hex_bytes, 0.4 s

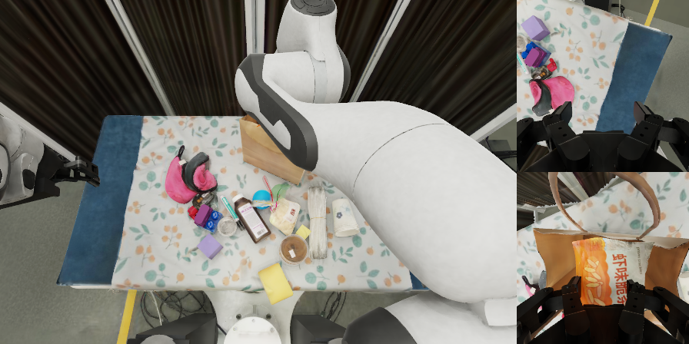R 43 615 413, -10 99 4, 92 11 -37, 50. L -417 572 208, 0 100 0, -97 0 -26, 80. Camera 882, -2 92 39, 100 2 0

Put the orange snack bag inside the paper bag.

8067E7A4D88E7BB7E56968008008008008008000EE
